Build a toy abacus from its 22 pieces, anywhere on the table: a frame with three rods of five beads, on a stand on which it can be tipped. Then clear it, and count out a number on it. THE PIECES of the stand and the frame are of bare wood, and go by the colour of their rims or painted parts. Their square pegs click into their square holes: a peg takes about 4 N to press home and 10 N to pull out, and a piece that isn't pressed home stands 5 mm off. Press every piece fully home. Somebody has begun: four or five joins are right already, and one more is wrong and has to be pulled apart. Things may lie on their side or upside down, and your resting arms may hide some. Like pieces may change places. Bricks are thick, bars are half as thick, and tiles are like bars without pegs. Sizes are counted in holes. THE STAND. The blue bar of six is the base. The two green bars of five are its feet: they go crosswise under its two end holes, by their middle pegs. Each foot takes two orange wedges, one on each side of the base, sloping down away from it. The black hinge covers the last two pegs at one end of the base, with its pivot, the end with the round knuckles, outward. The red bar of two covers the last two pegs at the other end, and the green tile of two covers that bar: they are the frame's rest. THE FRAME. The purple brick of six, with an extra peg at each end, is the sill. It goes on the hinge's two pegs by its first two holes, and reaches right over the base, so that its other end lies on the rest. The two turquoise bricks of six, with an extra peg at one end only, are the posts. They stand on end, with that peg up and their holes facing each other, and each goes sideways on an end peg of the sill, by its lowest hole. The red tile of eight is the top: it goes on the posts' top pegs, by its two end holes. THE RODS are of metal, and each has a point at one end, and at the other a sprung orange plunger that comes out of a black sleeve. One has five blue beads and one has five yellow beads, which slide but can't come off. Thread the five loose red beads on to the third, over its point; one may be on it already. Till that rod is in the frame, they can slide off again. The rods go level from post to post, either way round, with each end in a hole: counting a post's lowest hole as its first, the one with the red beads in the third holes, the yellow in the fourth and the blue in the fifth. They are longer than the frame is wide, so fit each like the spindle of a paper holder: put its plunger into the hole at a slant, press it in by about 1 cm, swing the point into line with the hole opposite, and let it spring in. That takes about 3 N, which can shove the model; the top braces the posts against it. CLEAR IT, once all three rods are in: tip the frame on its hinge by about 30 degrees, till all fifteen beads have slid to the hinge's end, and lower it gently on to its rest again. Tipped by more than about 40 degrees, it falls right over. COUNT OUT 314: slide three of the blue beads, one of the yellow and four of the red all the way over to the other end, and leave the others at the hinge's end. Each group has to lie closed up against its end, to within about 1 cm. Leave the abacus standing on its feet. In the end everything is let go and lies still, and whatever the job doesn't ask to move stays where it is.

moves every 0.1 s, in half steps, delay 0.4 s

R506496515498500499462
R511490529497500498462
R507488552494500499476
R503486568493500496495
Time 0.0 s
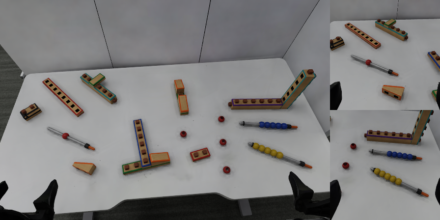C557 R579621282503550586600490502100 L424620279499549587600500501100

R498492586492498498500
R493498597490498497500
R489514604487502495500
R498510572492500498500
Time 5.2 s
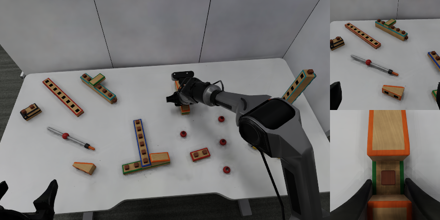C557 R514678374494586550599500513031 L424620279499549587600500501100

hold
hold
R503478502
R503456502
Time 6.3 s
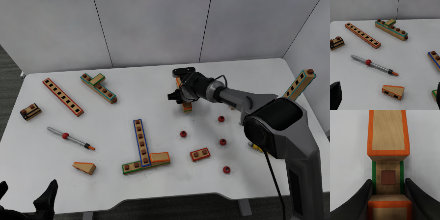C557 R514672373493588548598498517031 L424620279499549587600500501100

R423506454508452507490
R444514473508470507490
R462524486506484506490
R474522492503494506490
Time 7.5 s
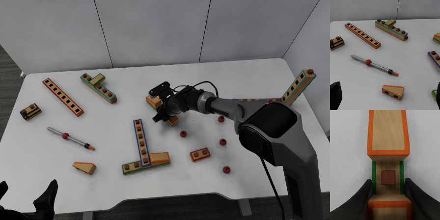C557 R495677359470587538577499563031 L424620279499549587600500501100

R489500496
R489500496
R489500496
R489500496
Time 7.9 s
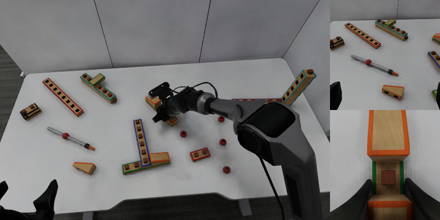C557 R494678359469587539577499563031 L424620279499549587600500501100

R489498496
R491498495
R495498497
R495498497
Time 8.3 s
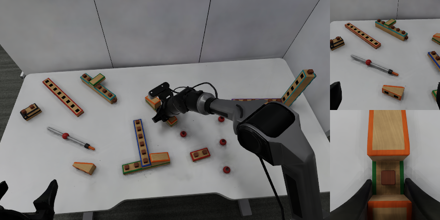C557 R494678359468587539577500563031 L424620279499549587600500501100

R496498500
R497500498
R497500498
R497498498
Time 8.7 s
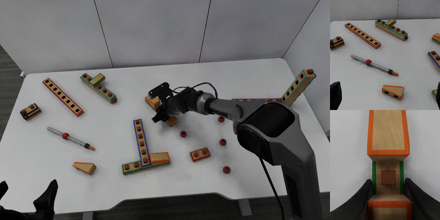C557 R494678359468586539577500564031 L424620279499549587600500501100

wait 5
R501500503501502498516 L495500513498500499462
R501500503501502498516 L490500526497498501462
R502500501500500500513 L487502548491498500476
L485506563487496499494
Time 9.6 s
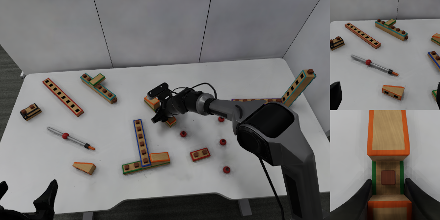C557 R493678359468586539577500564031 L424620279499549587600500501100

L486518577481496496500
L488528587478496494500
R502474501 L487544592475496495500
R502450501 L486554591472496496500
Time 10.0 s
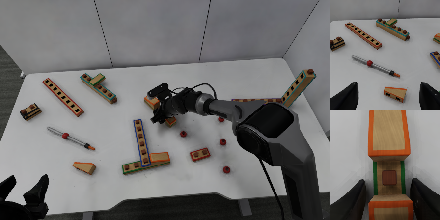C557 R493678358468586539578501563046 L423620283499551586600500501063

R514416496498506503500 L487570584471498495500
R526390491495510509500 L491580577467500493500
R548374476491520516500 L503580573466500490500
R568372460485528522500 L516576569465500489500
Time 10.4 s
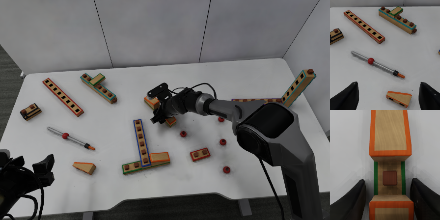C557 R493677358468586539577500564046 L420625297497563578600500505062

R584384441482534529500 L541556574465498485500
R589396431480538532500 L561540576462498481500
R592408423477544540500 L584530575461496483500
R592414419475548544500 L601530569459496484500
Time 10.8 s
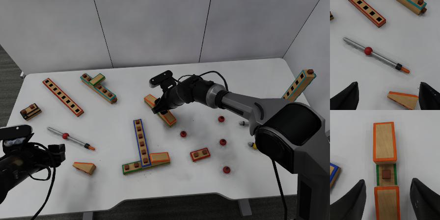C557 R496659357465585540580505559046 L419639308499578562600497505062

R586426425473552549500 L619528558458492490500
R577434433471552552500 L628526549457490494500
R563448449472548551500 L637530534461488501500
R550456460475544548500 L640534521463486504500
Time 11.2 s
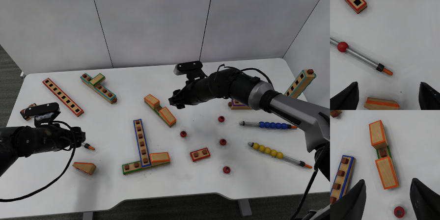C557 R510640347458581541588526540046 L430647320507590543599489506062

R537466471480536539500 L630540506469486510500
R527474476481530533500 L618544498473486512500
R516486484486518520500 L597546490479488513500
R509496489491508511500 L580548488484490512500
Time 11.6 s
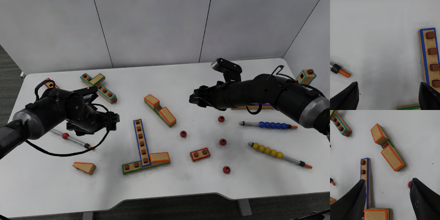C557 R522629338449573545584553509046 L452651328508597523599489513062

R503502490495502504500 L549550491491492508500
R503504490 L524550495494494506500
R502502492 L507534499
R502500492 L503518502
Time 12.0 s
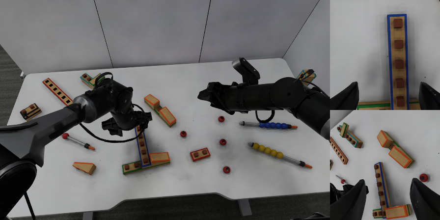C557 R526624336445568549575566493046 L471658329502599510598496519062

R501500494 L502508501
R500502496 L501506498
L501506498
L501506498
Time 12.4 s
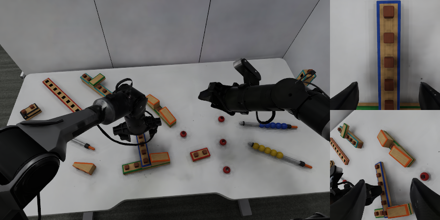C557 R526624335445568549574567491046 L475665328498600506598501522062

L501506498
L501506498
hold
hold
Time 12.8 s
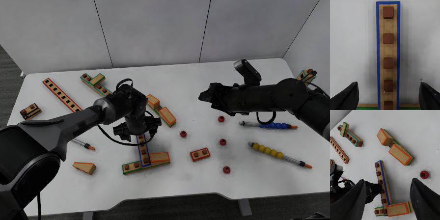C557 R526624335444568548574567491046 L475665328498600506597501522062

hold
hold
L497518501
L495536504
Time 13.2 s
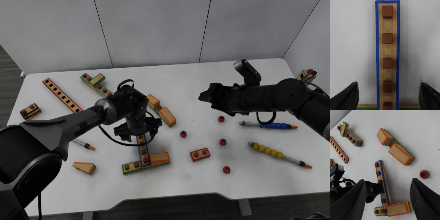C557 R526625335444568548574567491046 L476666328498600506597501522062

L495550504
L496554507
L496548507
L496542507
L497526505
L495512504
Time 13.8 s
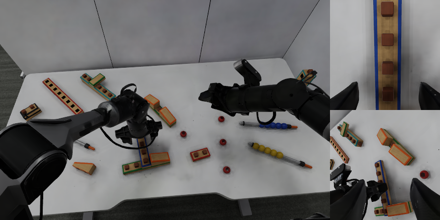C557 R526625335444568548574567491046 L476671328497600506598501522062

L495502504503498499460
L496500503502498501460
L496498503500498500460
L496496503500498500470
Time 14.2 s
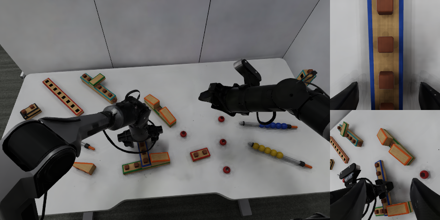C557 R526625335444568548574567491046 L476678328498600506598501521062

L496498503500498500470
L496498503500498500470
hold
hold
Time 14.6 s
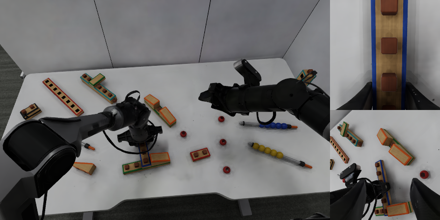C557 R526625335444568548574567491046 L475678328497600507598501522031

hold
hold
R497518510504500493500 L500474500
R494536519509500489500 L501450498
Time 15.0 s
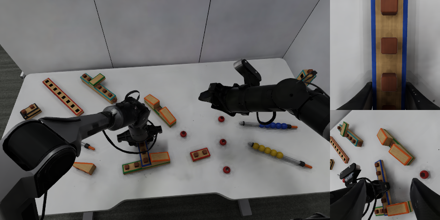C557 R526625335444568548574567491046 L475678328497600507597501523031

R489564533516500479500 L506420510501518498490
R482584540523498472500 L515398527506534494490
R472600542535492462500 L522402547511560492490
R464606539542486457500 L528416557514578492490
R450604524551478458500 L525438558513592493490
R438598513558470459500 L521452556514598496490
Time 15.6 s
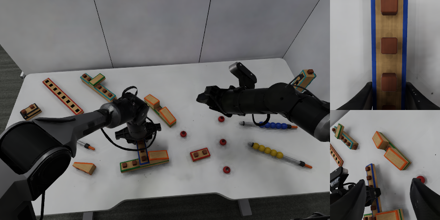C557 R525631337448569551578563494046 L475672329497600506598502519031

R424582489561460465500 L513474546510594499490
R414568472561454473500 L509492537506590501490
R414550454556452481500 L505506528505576503490
R417536444551452487500 L504512525506566501490
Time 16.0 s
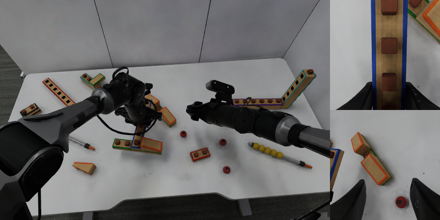C557 R519649341459568561589543512046 L477660339505599513597498477031

R426524440542458494500 L501522519504544500490
R435516440536462497500 L500532516503528499490
R449510448528468500500 L501528514502514497490
R459506454522474501500 L503522511502506497490
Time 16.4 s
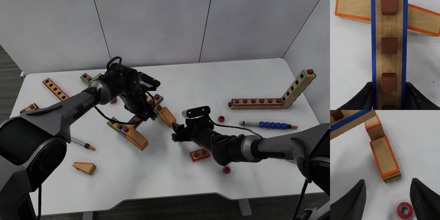C557 R508662336453555569588520543046 L477659345510599512575500434031

R472502468512482502500 L504516505
R483498481508490502500 L506514501
R490498490503494502500 L507510499
R492498493 L507506499
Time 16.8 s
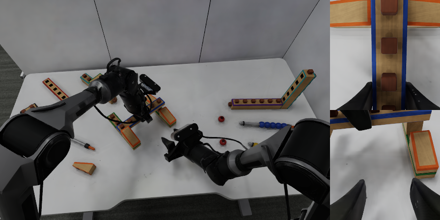C557 R499666328442545568578508562046 L475664347510599511564501423031

R493500492 L507502499
R493500492 L508502498
R494500494 L510502499
R496500495 L510502499
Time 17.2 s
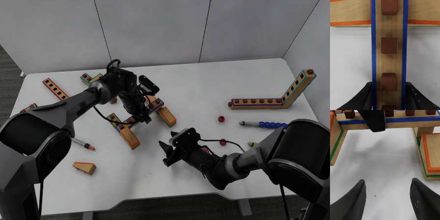C557 R497666326439542567575506566046 L475666348511599511564502423031

L507500499
L504500500
hold
hold
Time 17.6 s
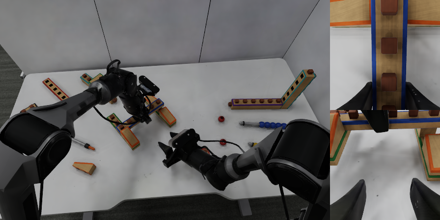C557 R496666325437542566574506567046 L475666348511599511564501423031

hold
L499502502
L501504503
L501508503
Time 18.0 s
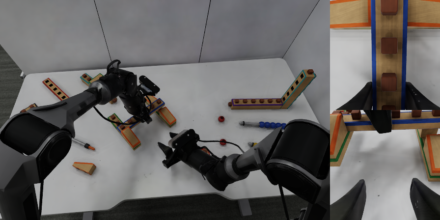C557 R496666325437541566574506567046 L475666348512599511564501423031

L501510503
L501508503
L501508503
L499506502
L500504500
L500506500
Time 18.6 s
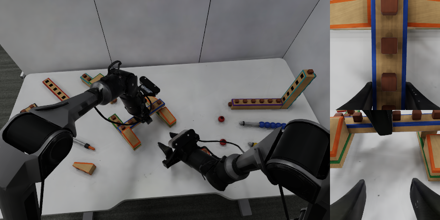C557 R496666325437541566574506567046 L476667348512599511564501423031

L499506497
L498508499
L499506497
L499504497
